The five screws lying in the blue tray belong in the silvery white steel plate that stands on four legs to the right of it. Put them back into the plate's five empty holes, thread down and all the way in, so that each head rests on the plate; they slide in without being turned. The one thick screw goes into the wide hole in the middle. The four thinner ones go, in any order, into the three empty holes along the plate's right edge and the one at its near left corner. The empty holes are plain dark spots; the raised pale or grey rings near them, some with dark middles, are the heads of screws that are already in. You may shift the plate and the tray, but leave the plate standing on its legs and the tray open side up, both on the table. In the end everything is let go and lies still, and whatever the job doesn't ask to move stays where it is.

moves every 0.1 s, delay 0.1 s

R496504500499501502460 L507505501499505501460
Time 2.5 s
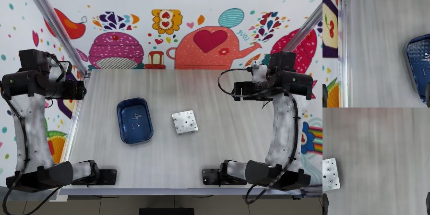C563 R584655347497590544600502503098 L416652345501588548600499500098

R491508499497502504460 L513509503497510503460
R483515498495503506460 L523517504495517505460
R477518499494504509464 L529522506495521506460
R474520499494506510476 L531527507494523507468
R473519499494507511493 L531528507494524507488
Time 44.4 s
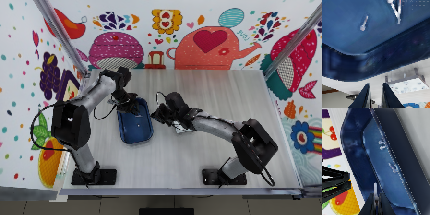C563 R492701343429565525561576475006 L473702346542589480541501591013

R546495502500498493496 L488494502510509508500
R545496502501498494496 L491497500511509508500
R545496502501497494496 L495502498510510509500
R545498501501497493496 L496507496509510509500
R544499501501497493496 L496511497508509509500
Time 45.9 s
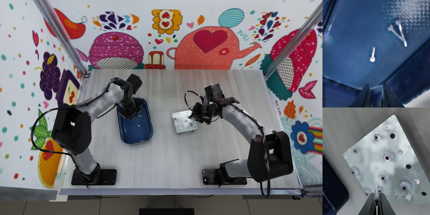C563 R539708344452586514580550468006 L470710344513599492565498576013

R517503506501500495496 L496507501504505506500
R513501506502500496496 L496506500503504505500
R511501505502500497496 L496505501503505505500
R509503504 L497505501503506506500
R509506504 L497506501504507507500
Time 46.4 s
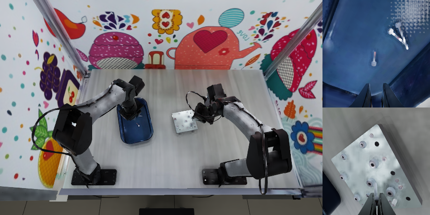C563 R542710344455588514582547468006 L470711343508600495568499573013

R509508503 L497506502504507508500
R509508502 L496506502503506507500
R508507499 L496506502502505506500
R508506497 L496506502501504504500
R507506497 L497506501501503503500
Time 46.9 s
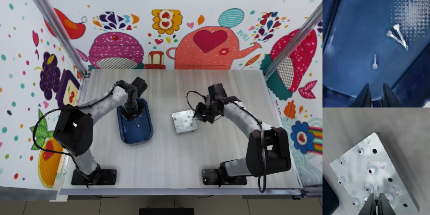C563 R543711346455588515582547469006 L470711344502600498572500569013

R507505497 L497506501501502503500
R507505497 L497506501500502503500
R505504498 L498505500
R503502499 L498505500
L499504499
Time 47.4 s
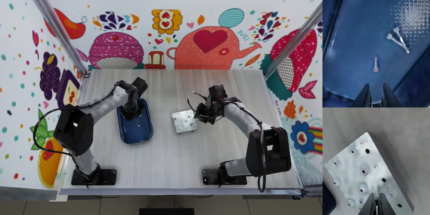C563 R545712345456589514583546468006 L469712344500600499573501568013

L499503499
L500502500
hold
hold
hold
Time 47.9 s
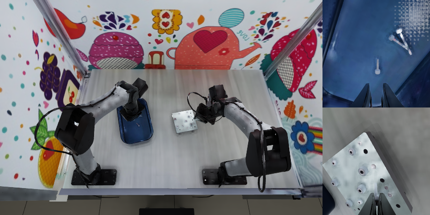C563 R545712345456589514583546468006 L469713344499600498574502568013

hold
R500501500 L501511500
R500502500499500500496 L502520500501501499500
R500502499 L500521496
R500503499 L499519495
R500504499498500500496 L500516497
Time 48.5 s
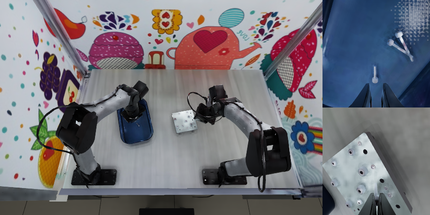C563 R545712345456589515583546468006 L470718344500600500574500567013

R500505499 L500516498
R500505499 L499514497
R500504499 L499508497
R500505499497500499496 L499506498
R500505499 L500507498
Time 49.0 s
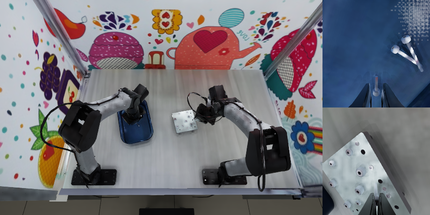C563 R545713345457589514583546468006 L470723344500600499574500567013

R500506499 L500509498
R499503499 L499507497
R499504499498500500496 L499504498
R500506498497500499496
R500506498497500499496
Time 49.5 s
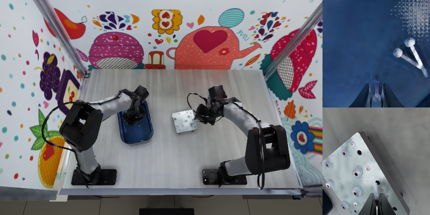C563 R545714345457589512583545467006 L469726344500600499574500567013

R500505498497500499496
R500503499
R500503499
R500503499
R500503499
R500503499
hold
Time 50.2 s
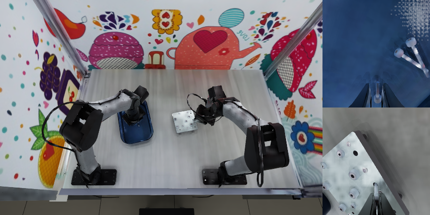C563 R545716344457590510583544466006 L469726343500600499574501567013

hold
hold
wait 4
R500500501500500498496 L502501501500505499500
R501500501500500497496 L504502503500510499500
R502501501500500495496 L505503504500514498500
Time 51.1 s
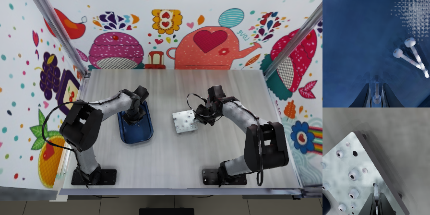C563 R545716344458590509583543466006 L469726344500600499576501565013

R502502500499500494496 L506502505501516497500
R500503501498500489496 L506501505501512497500
R499503502497500485496 L504502503500508499500
R499503503497501482496 L503504501499504500500
R499503502497501480496 L503504502
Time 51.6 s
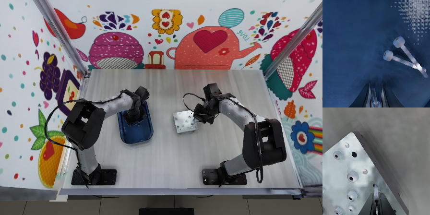C563 R545716345468595506588531466006 L470728344501600499584500554013

R498504502497501480496 L503503503
R497503504497501480496 L503502503
R496503504498502483496 L503502503
R496503505499502485496 L503502503
R496503504501502491496 L503502502500500499486
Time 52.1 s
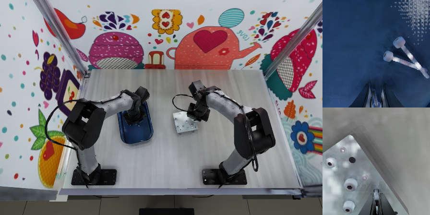C563 R544718345494600498594505466006 L470728344500600499585500553013

R496504504502502495496 L503502503500500499486
R497504503502502498496 L502502501
R497505502 L501502501
R496504501 L501502501
R496504501 L501502501
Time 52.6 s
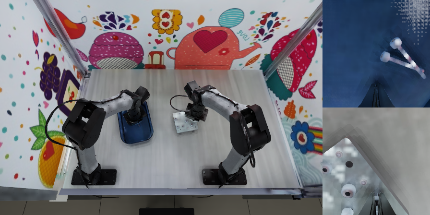C563 R544719345500600497593499464006 L471728345501600499585500553002

R496504501 L501502501
R496504501 L501502501
R496504501 L501502501
R497504501 L501502501
R497504501 L501502501
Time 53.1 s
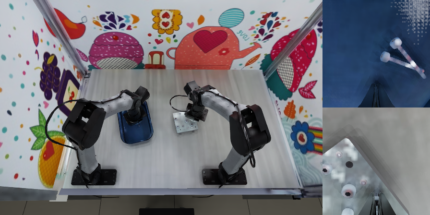C563 R544719345501600498593498464006 L471728345501600499585500553002

R497504501 L501502501
R497504501500500501514 L501498501500498501498
R497504499500500500509 L501494501500496502498
R496495498500500502505 L501486501498492498498
R497485494500500504500 L502479502497488492498
R488472494502500511506 L504473503496486488498
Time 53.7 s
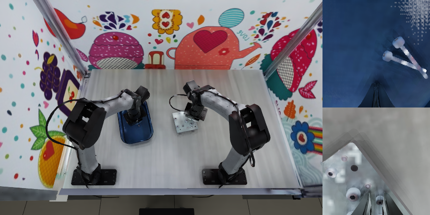C563 R543719347500600500593500464014 L470728344501600497583501555003

R479460494505500517506 L505468506497485486498
R479461495506500517500 L506469507500488487498
R473461494507500519500 L507466507500488487498
R467463491506499521500 L507463506499487486498
R471469491505499518500 L506465507501488488498
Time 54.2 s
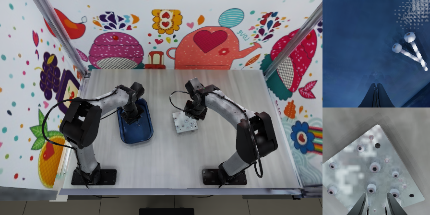C563 R537710346486599505592515464019 L470724343512599488575499566003

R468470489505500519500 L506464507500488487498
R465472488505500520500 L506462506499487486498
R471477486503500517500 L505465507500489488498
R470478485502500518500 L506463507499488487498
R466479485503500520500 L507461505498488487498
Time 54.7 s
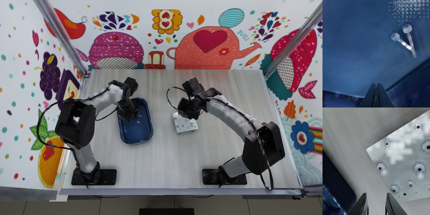C563 R524701345465593515587538468019 L470718343525595483565496576003

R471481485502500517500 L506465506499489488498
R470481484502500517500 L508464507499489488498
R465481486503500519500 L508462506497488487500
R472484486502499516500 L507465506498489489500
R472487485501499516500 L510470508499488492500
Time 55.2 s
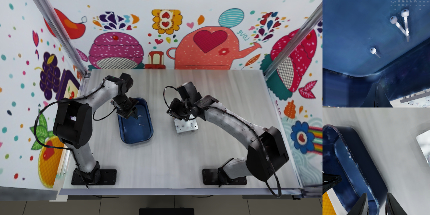C563 R510696344446581523577558473019 L471711344537590479555497583000

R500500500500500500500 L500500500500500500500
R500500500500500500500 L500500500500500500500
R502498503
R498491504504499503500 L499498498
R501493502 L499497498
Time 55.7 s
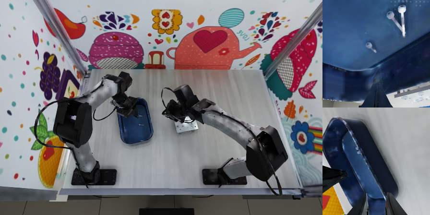C563 R506697343442579522574562473019 L472710345540589478553497585000

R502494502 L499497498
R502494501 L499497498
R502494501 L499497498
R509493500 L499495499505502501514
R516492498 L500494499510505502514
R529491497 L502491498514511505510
